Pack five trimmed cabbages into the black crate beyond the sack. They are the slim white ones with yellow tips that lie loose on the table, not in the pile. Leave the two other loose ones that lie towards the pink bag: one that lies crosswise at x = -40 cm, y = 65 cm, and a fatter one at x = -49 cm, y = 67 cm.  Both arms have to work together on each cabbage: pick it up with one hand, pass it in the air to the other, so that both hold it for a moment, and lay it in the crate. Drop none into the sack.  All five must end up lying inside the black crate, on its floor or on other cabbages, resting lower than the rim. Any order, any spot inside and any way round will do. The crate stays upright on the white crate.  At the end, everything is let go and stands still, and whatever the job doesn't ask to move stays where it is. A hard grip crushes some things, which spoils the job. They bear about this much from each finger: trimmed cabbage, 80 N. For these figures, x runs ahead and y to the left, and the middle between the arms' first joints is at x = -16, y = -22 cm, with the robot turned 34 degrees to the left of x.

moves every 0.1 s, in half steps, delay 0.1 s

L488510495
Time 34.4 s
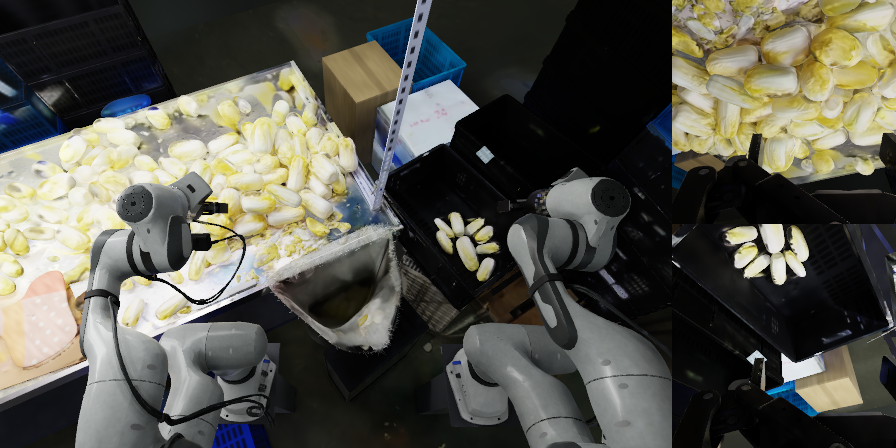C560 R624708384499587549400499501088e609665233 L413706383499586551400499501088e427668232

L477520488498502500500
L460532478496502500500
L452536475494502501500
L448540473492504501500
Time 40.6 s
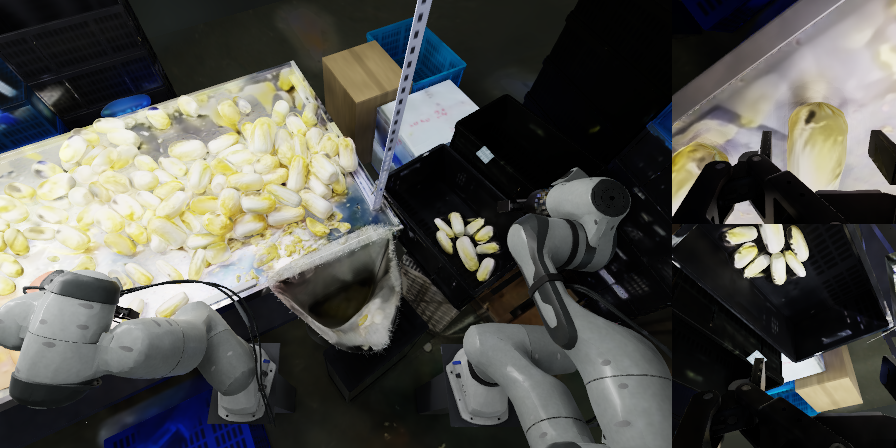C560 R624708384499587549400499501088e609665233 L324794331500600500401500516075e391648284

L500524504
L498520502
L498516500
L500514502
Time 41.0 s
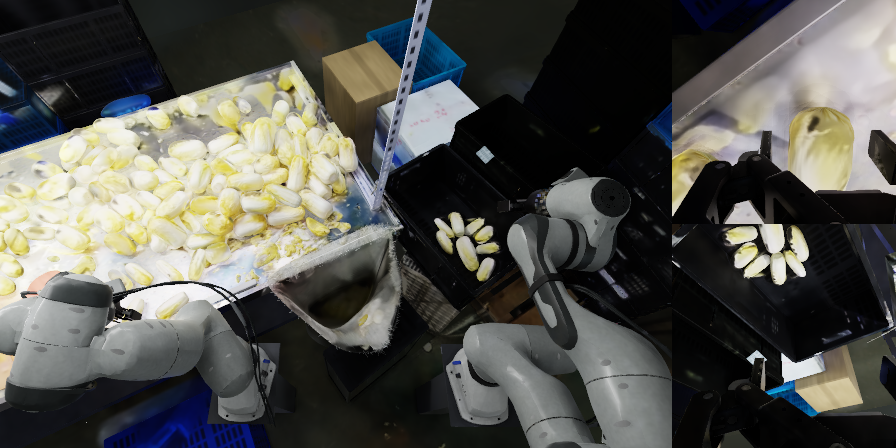C560 R624708384499587549400499501088e609665233 L324798331500600500401500516075e388650283

L500516502
L498514502
L498508502
L498502502
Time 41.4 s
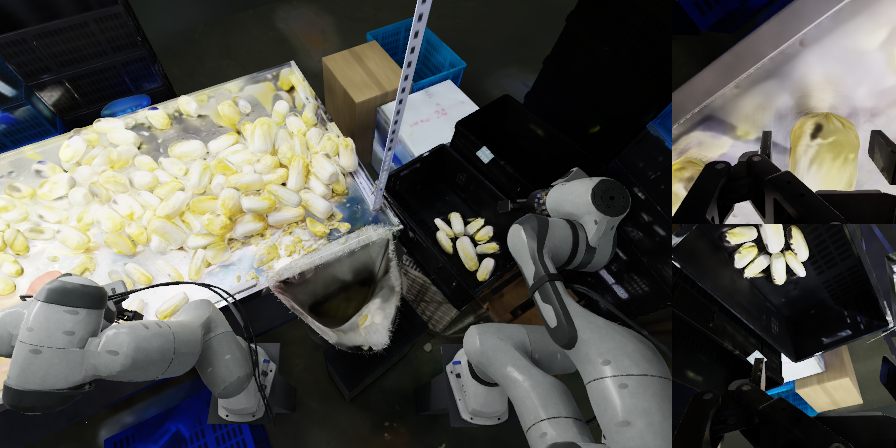C560 R624708384499587549400499501088e609665233 L324801331500600500401500516075e386651282

hold
hold
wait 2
R490504501 L500500502500498500460
R482508504500500504500 L500502502500498500460
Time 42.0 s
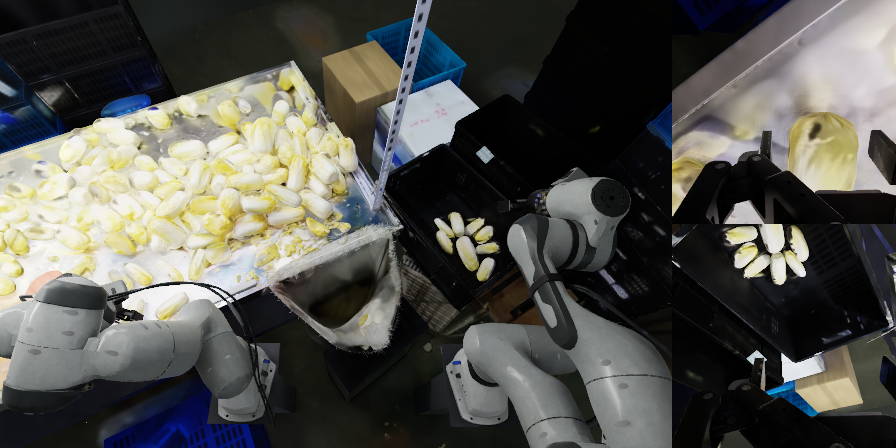C560 R624709384499587549400499501088e609665234 L324801331500600500401500516073e386651282

R465516509499500506500 L500502502500500500460
R457520512499498508500 L500502500500500500460
R449522513497498510500 L500500500500500500460
R451520511497500510500 L500500500500500500460
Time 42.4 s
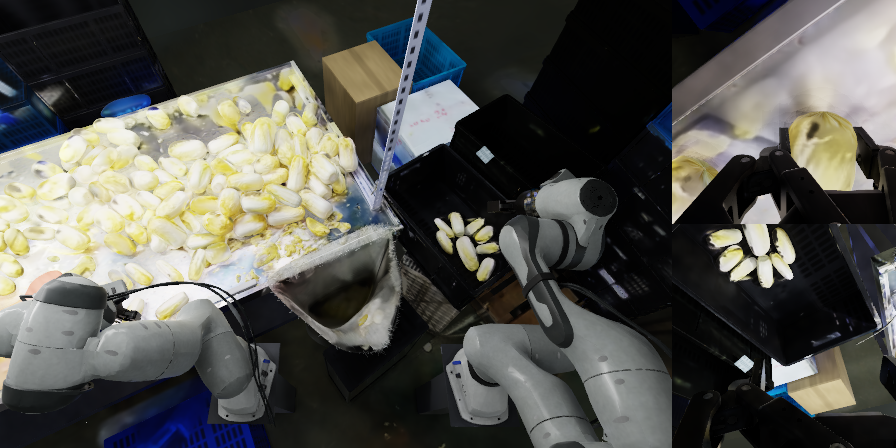C560 R615713386494588548400493500088e611664235 L324801331500600500401500516050e386651282

R451520511497500510500 L500484500500500500460
R451522511499500510500 L500468500500500500460
R450522513499498512500 L504444498
R449522513499498512500 L510432499
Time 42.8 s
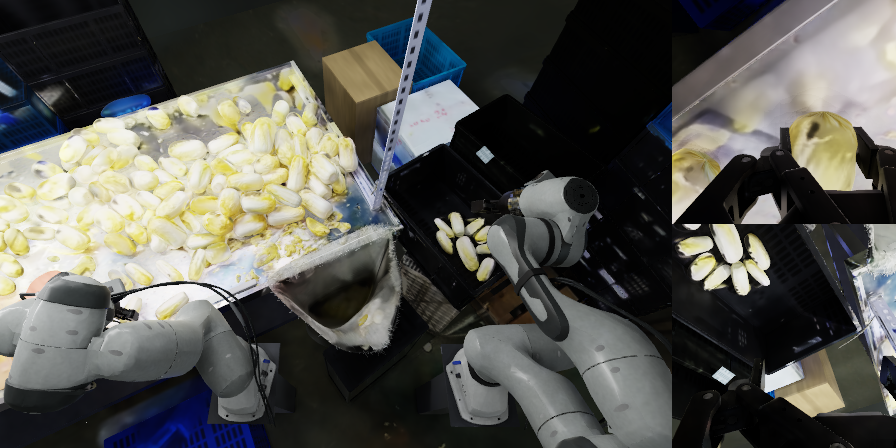C560 R605717388487588546401486499088e615661238 L324795332500600501401500516050e391648285

R449522513497498514500 L520428504
R449522511497500514500 L518444506
R471512507499500508500 L522462506
R471512507499498506500 L531468513498500496490e524494458
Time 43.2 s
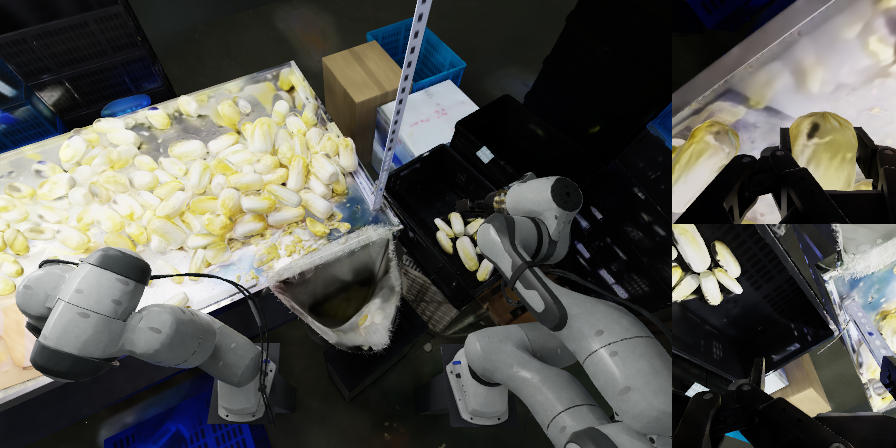C560 R596721390479587544403478499088e618658242 L326784333499600499401500516050e405642291

R482508504 L527474509e509500429
R465514509497500508500 L533462513500500496490
R459518510497500512500 L550474521499500494490
R447522513496498516500 L565478536497500492490
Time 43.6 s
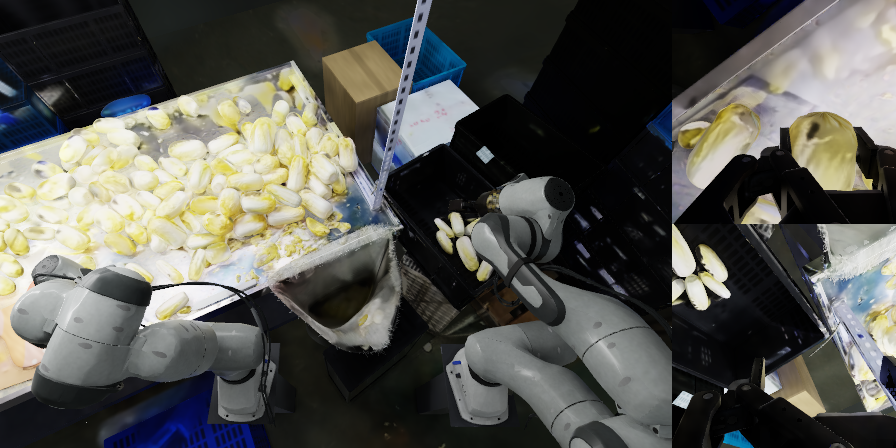C560 R589724391474587542404472499088e620655246 L334778337503600500401503516050e408642282

R449522513498498516500 L563490532497500492490
R450522513498498516500 L563496530497500492490
R449522511497498514500 L565500532499500492490
R450522513497498514500 L567500531499500490490
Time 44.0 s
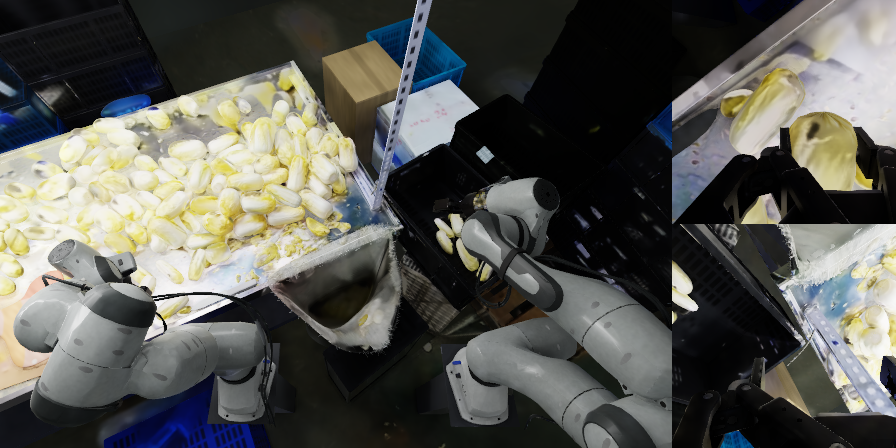C560 R579729393465585540408462499088e624651254 L347776344509600498402509517050e410642277

R450520513496498516500 L565500530499500490490
R451520511496498518500 L565500532497500490490
R451522511496498516500 L565500534497498490490
R449520513498498516500 L567500535497500488490
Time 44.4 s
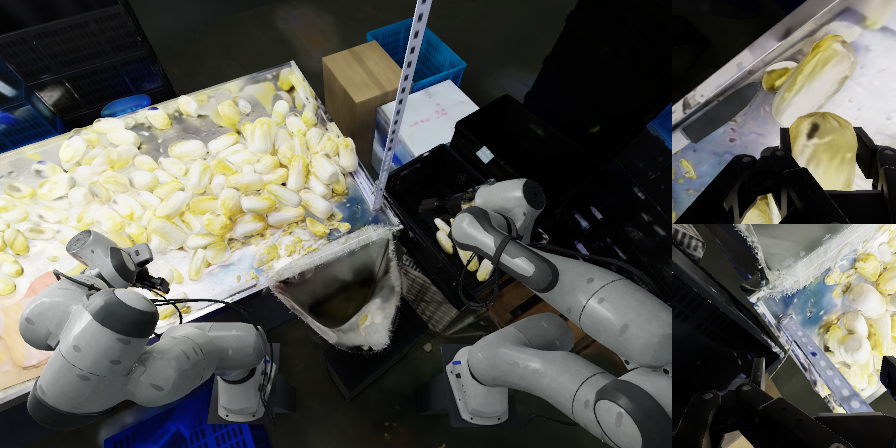C560 R568733395455581537412452499088e628647264 L360776350516599497403516517050e410643276

R448520515498498516500 L567500533497500488490
R450520513496498516500e504482561 L565500532497500488490
R450520513496498516500e500484562 L565500532497500490490
R450520513498498516500 L565500532497500490490
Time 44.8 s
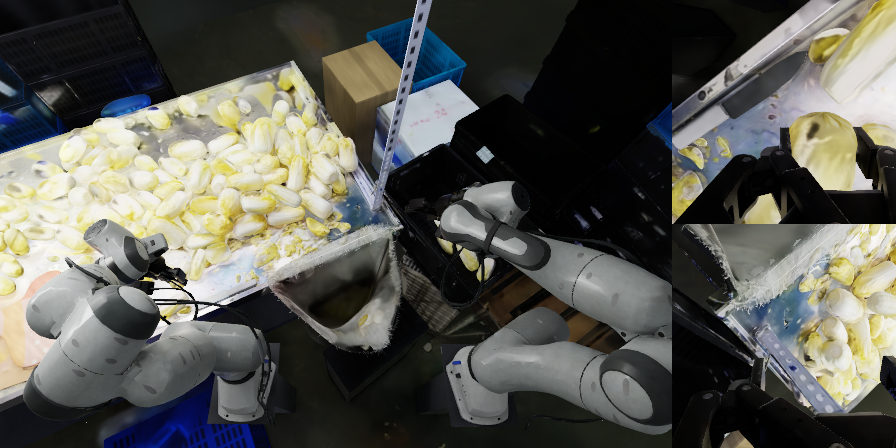C560 R558737397446577534418442499088e630643276 L373776358524597495404524517050e408642278

R450522513498498516500 L565502532497500488490
R450522513496498516500 L565502532497500488490
R450520515496498518500 L563502532497500488490
R450520515498498516500 L563500532497500488490
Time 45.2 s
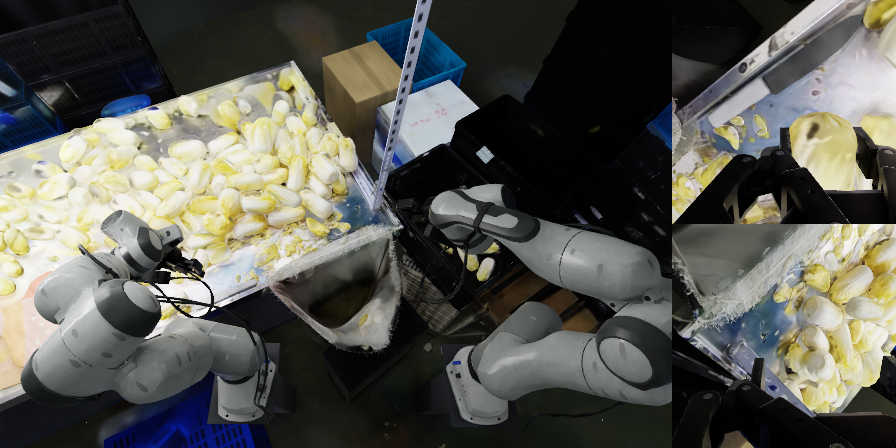C560 R547742399436571531426433500088e629641289 L387776364532595494407532517050e407642282

R450522515498498516500 L563500532497500488490
R450520515496498516500 L563502532495500487490
R450520515496498516500 L563502534495500487490
R452520514498498516500 L563502534497500488490
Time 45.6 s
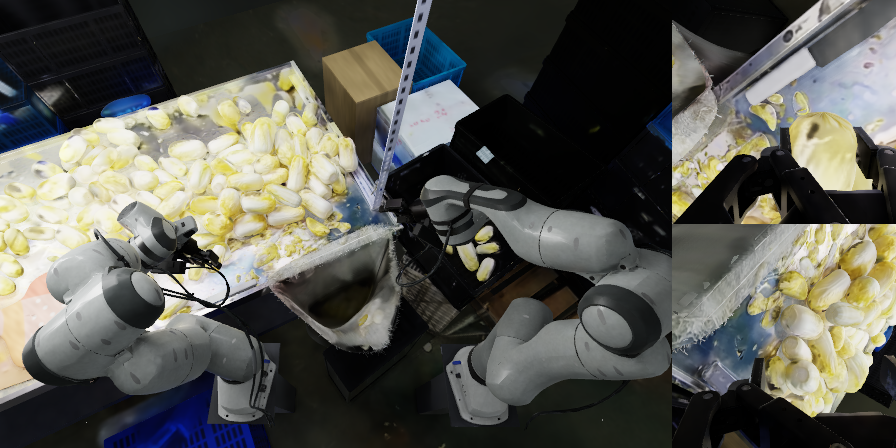C560 R537746402428564528434425501088e623640300 L400776371540591492410541517050e407641289

R450522513499498514500 L563502532497500488490
R450522513497498514500 L563502530497500488490
R450522515497498514500 L561502534497502490490
R450522513498500516500 L563502534497502488490
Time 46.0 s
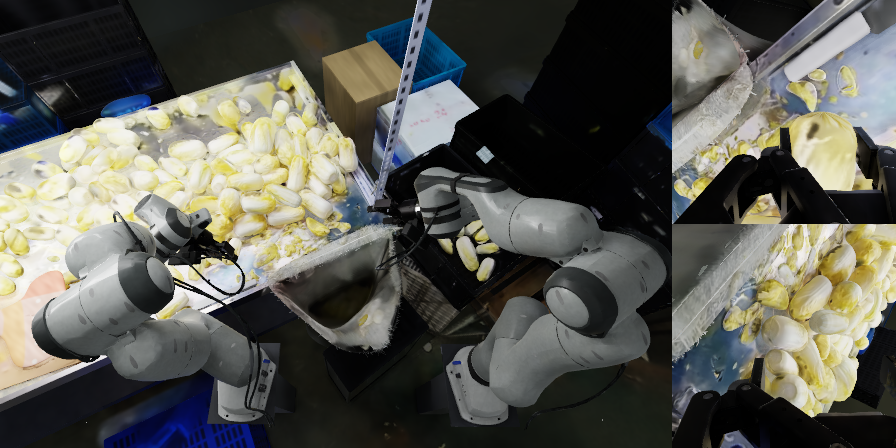C560 R527751404422557525442419502088e611640307 L414776378547588491414548517050e410641298

R450522513499500514500 L563502532497500488490
R450520513499498514500 L561502532497500488490
R450520513497498512500 L563500532497500490490
R452522516497500514500 L563502534497500490490
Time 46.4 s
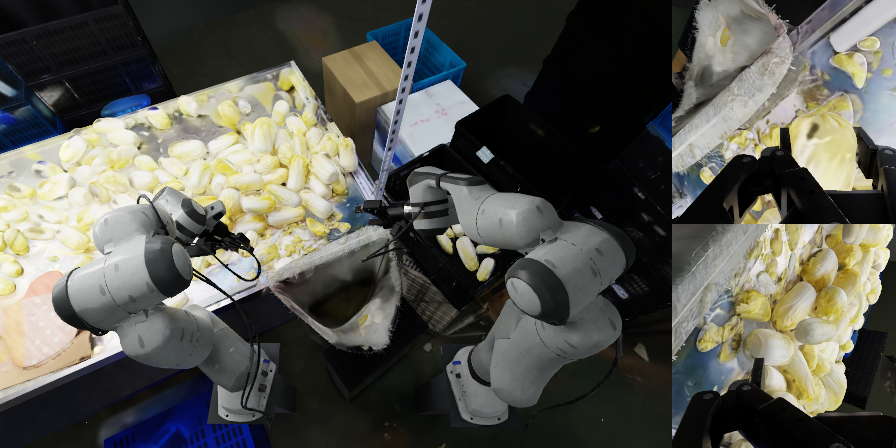C560 R516755406416549523450413503088e598642312 L427776385554583489418555516050e416641307

R450522513497500512500 L563502534497500490490
R449522513499498512500 L563502534497500488490
R450522513499498512500 L563502534497502490490
R452520514499500512500 L565502534497500490490
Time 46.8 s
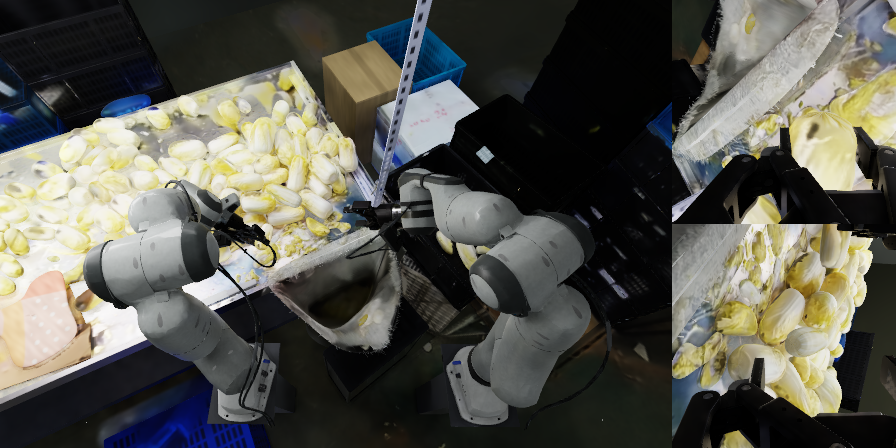C560 R506760408412542521458409505088e586646317 L440776392560579488423561516050e425642317

R452522514499500510500 L565502532497500490490
R449520513499500510500 L563502532499500490490
R450520513497500510500e463528529 L563500532499500492490
R452520514497500510500e469528529 L565500532497500492490
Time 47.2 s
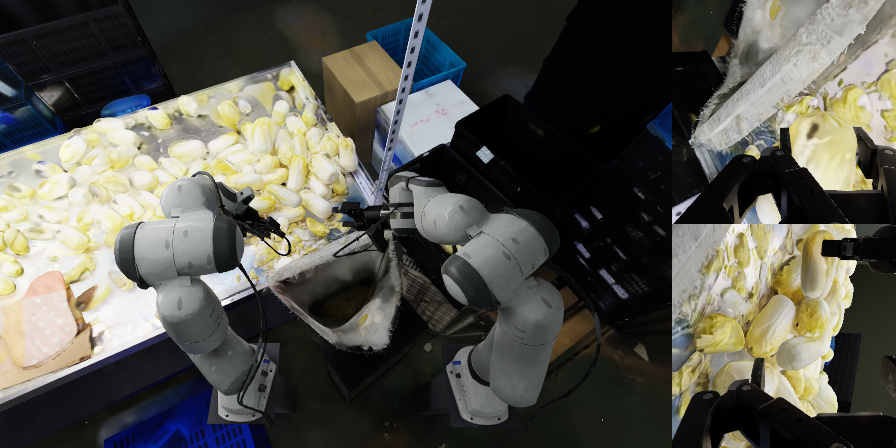C560 R495764410409536520465407506088e576651321 L453776399565575487427566516050e434645324

R452518516499500506500 L566500526497500492490
R449520513500498504500 L566498522497500492490
R451518509 L563492512499500492490
R461512510 L554490505499500494490
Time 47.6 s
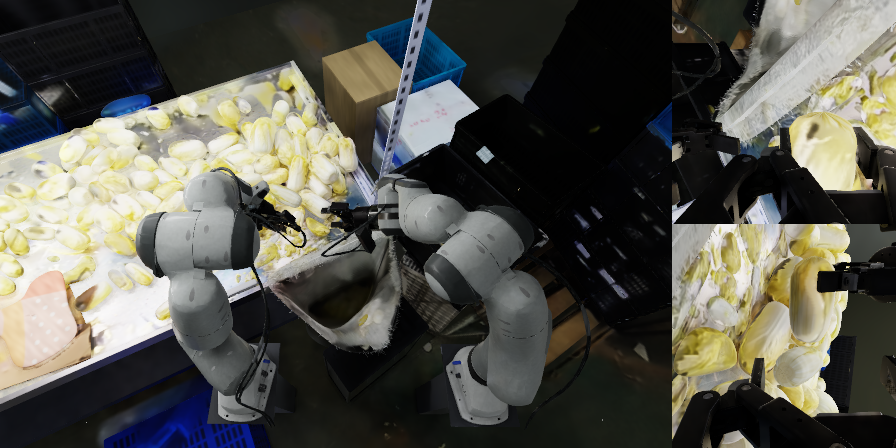C560 R485768412407533519468406507088e570656325 L467775404569571485431571515050e439646327

R471510509 L542492500e496498496
R483508506 L524494498e492498497
R485506505 L518492498
R485504505 L517494494
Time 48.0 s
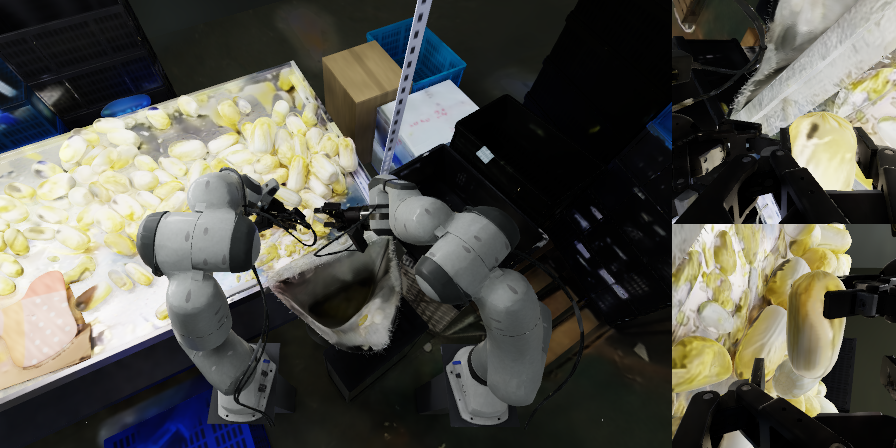C560 R481769413407533519468406507088e566659326 L473774404570570486431571515050e439646326

R483506504 L525494492
R485508505 L521496494
R487506505 L517496496
R489504505 L515496495
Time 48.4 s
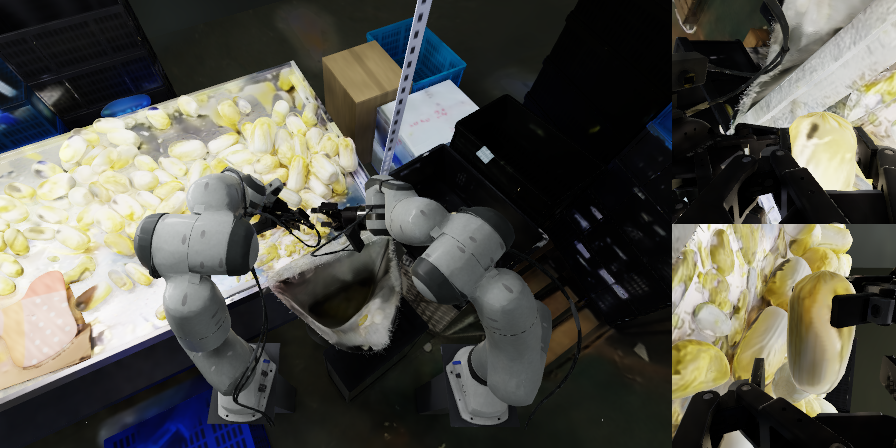C560 R478770414407533519468405507088e565661327 L476772403570570485431571515050e439645325

R488506503 L517496494
R490506503 L517496494
R492504503 L510498497
R498502502 L504500498
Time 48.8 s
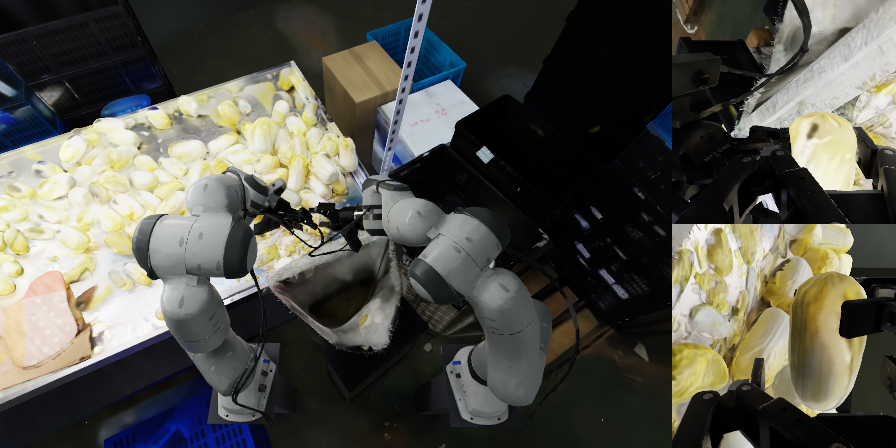C560 R476771414407533519468406507088e563662327 L479772403570570485431571515050e439645324

hold
hold
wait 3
R500502500500502500460
R500502500500502500460
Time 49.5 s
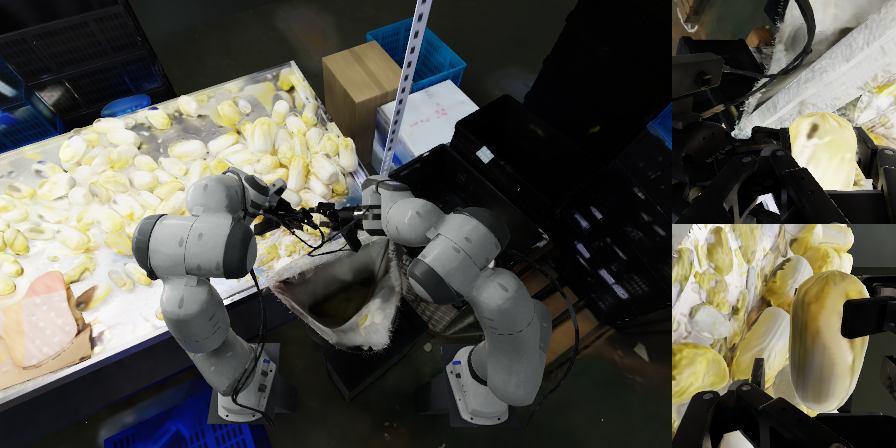C560 R476771415408533520468406507085e563662327 L479772403570570485431571515049e439645324

R498502500502500500460
R500500500502500500460
R500500502500500500460
R500500502500500500460
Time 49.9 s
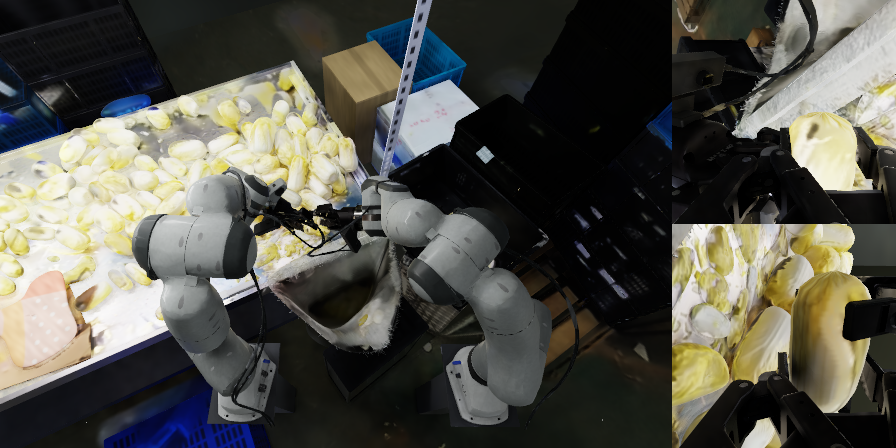C560 R476771414408533520468406507048e563662327 L479772403570570485431571514049e439645324

R500502500500500500460
R500502500500500500460
R500502502500500500460
hold
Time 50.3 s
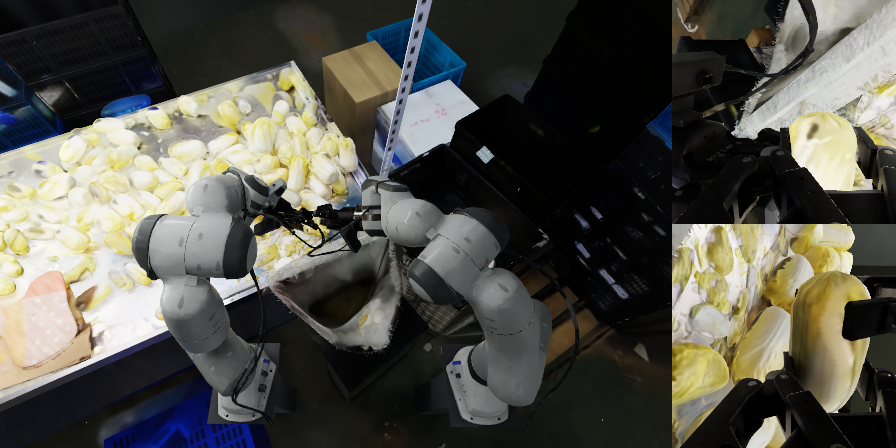C560 R476771414408533520468406507046e563662327 L479772403570570485431571514049e439645324

hold
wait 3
L502500498500500498525
L502500498500500498525
L492490501500500498525
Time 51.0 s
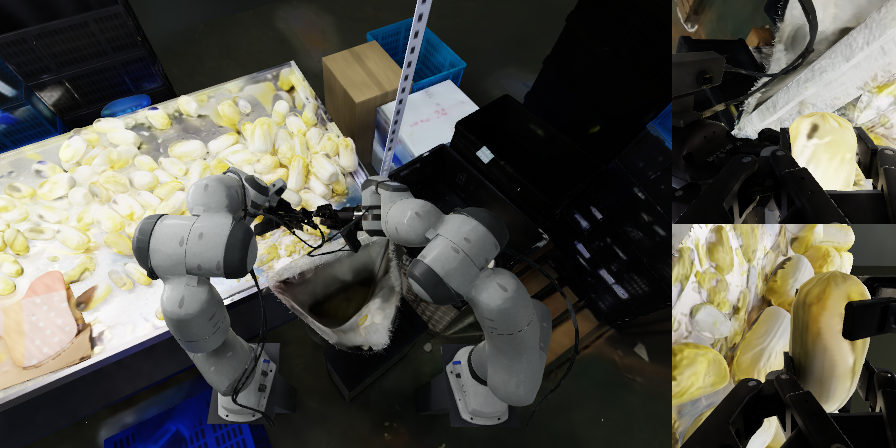C560 R476772415408533520468406507046e563662327 L479772402570570485432572515056e438645324

L480480504500500500519
R515496495 L461468508500500502510
R529496493 L453462508
R555498489 L445464505497494506500
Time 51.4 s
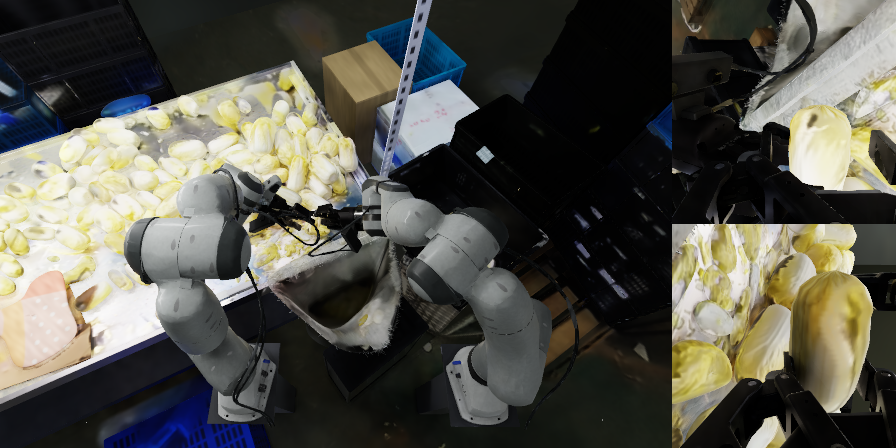C560 R479772415408533521467406507046e564661327 L473766404570569485432572515075e434643321

R567498488 L442470500497490508500
R574500487500496498490 L438480494497488510500
R570498487501492494490 L437488490497488510500
R568498486501490490490 L435498486497488512500
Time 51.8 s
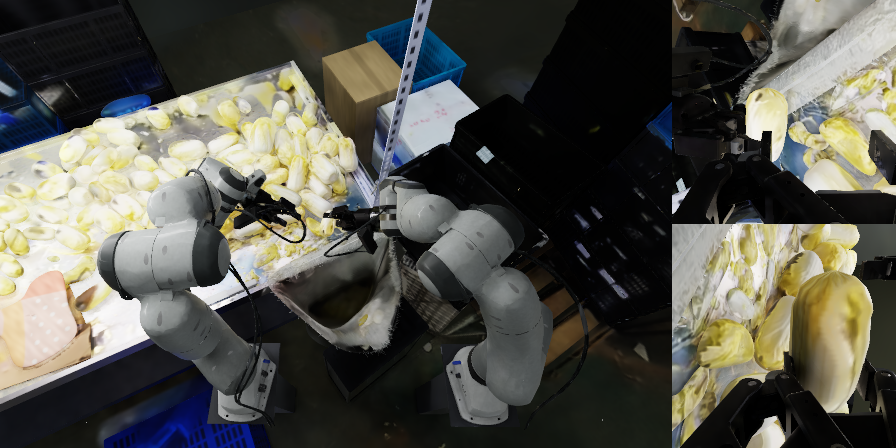C560 R493773413408535519465406506046e570658328 L461761403568573489427568507075e426641315

R568498486503490490490 L437504484497488512500
R570500487503490490490 L437508482497486512500
R570500487501490488490 L437510484497486512500
R570500487501488486490 L437508482497484514500
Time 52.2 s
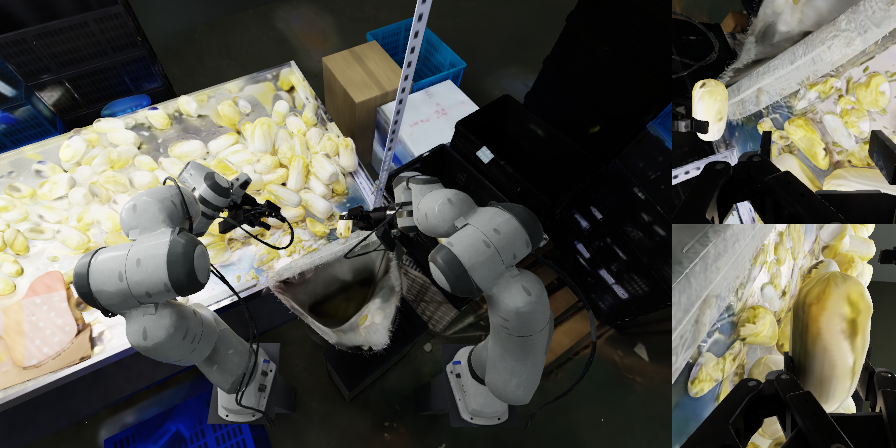C560 R508774412411543514457410502046e576654327 L448761400563578493422563498075e419640308

R568500484501488486490 L435508482497484514500
R568502484501488486490 L437508482497484514500
R570502487502488484490e541482496 L435510482495484514500
R569500489504486484490e543480494 L437510484495484514500
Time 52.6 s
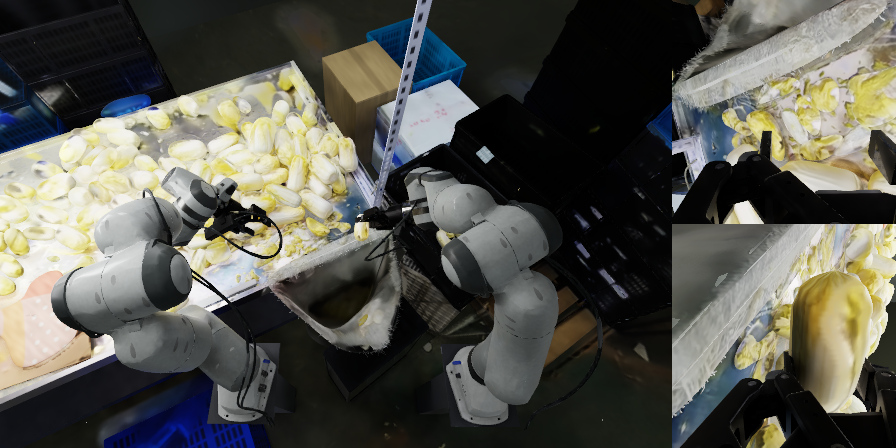C560 R523775410415553507447415496046e582651326 L435763396556583497418555486075e413640301

R569498489504486484490 L439508484497484514500
R570502487502486484490 L437508482496482516500
R569504489502488482490 L438508480496482516500
R569502495502488482490 L437508482496484516500
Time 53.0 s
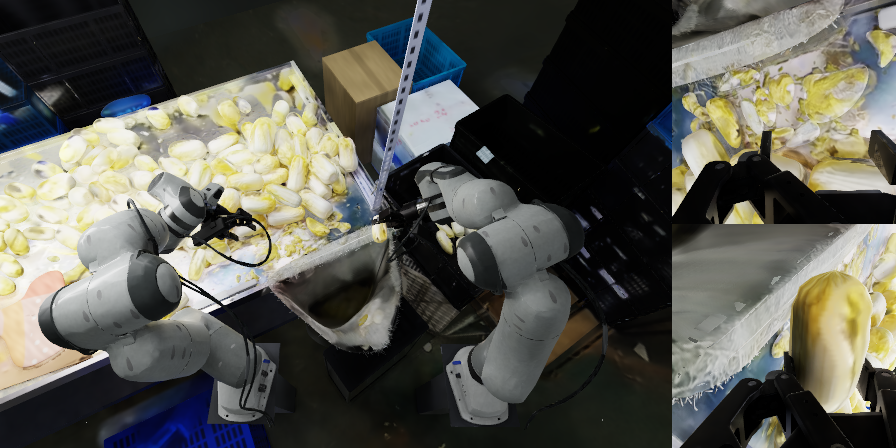C560 R538775408422563501438423488046e588648326 L422764393547588501415546474075e411640295

R570502499502486482490 L439508484495482514500
R568504505502486482490 L439508484494482516500
R567506510502486482490 L437508482496484516500
R565508516502486482490 L437506482496482516500
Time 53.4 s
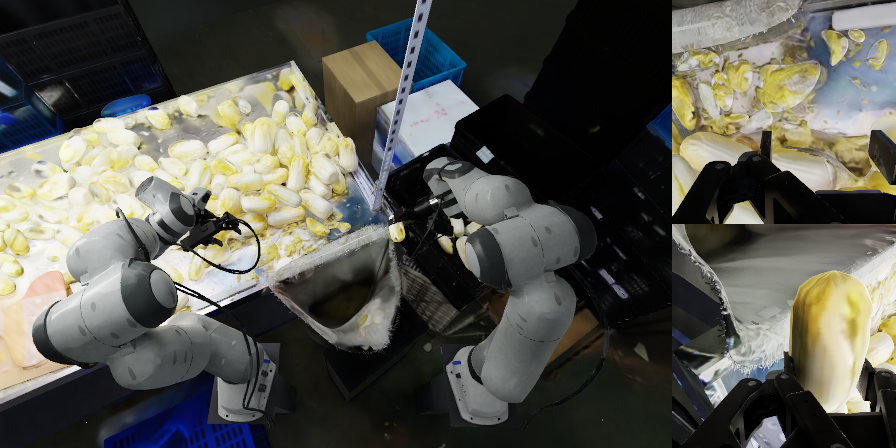C560 R552776410431573496429432480046e590648326 L409766390537593503415536461075e411640291

R564510522502486482490 L437506482497482514500
R557510532502486482490 L439508484497484514500
R553510537502484482490 L439508482497484514500
R544512546502484484490 L437508482494482516500
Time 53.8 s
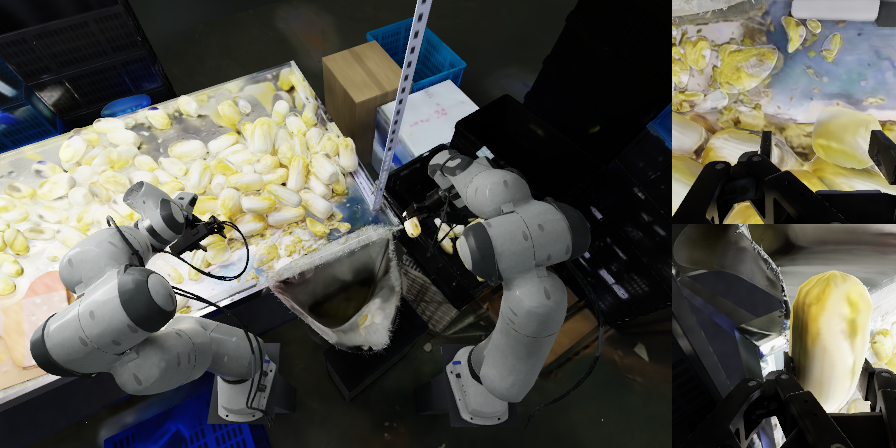C560 R565779417443582491423443471046e588651330 L396767386528596504418527449075e411640288

R541514552502486484490 L437508484494482516500
R533514557502488484490e486530541 L439510484497484514500
R525512559502486484490e488532541 L437514486497486514500
R518510562502488484490 L437514484495486514500
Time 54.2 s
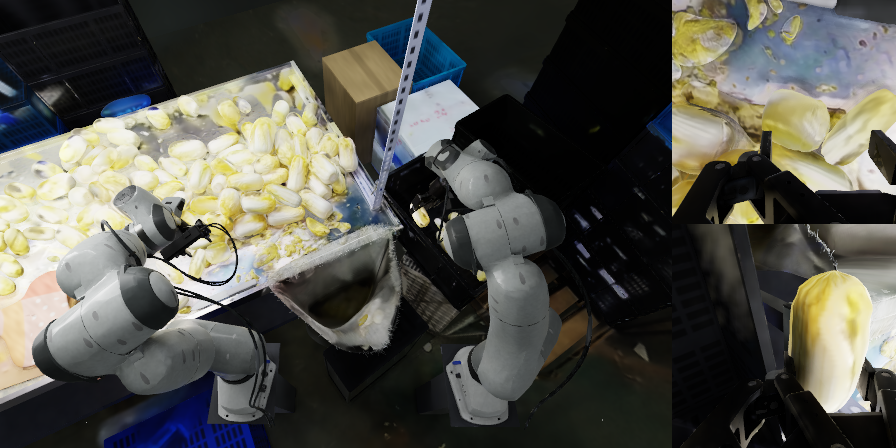C560 R572782429454588488420453462046e583657339 L383769382518598504423517439075e413640288

R514512564502488484490 L437514486495486514500
R506514565502488484490 L437514488497486512500
R504512567499490486490 L435514486497486512500
R503512569499490486490 L435516486497486512500
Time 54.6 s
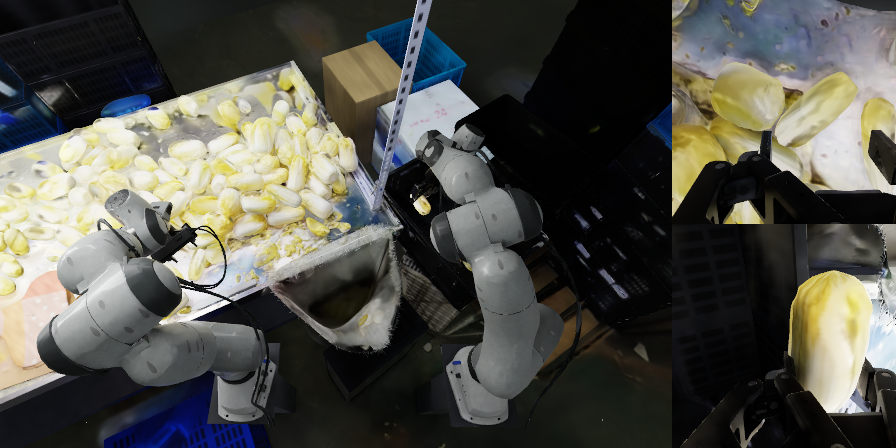C560 R574785443466593487419464455046e579666347 L370771379510599503429509430075e413640292

R499510568501490488490 L437516488497488512500
R498506538501494492490 L464512495497494508500
R497504530499496494490 L466510495497494506500
R499502534499494494490 L464510495499494506500
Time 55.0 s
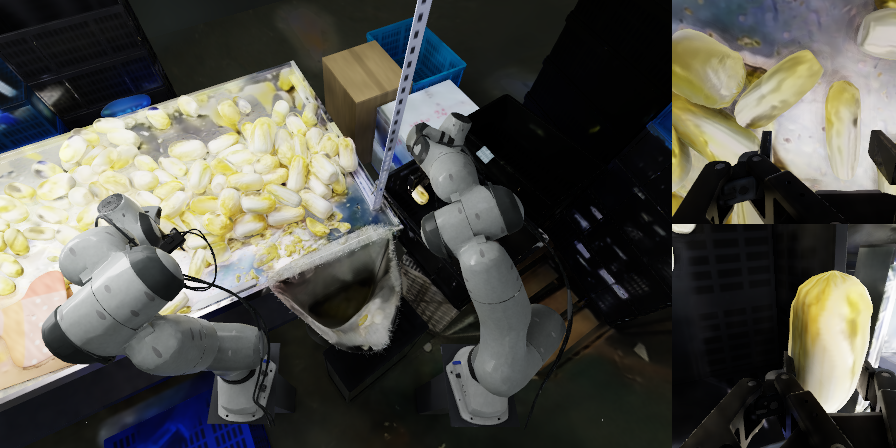C560 R574787453473595486419469450046e577675354 L362773377505600501433504426075e413640297

R496504544501494494490 L455514492499494506500
R500506524e510518519 L476510496
R500502516500498498490 L482506500500498502500
R500498518 L480504498
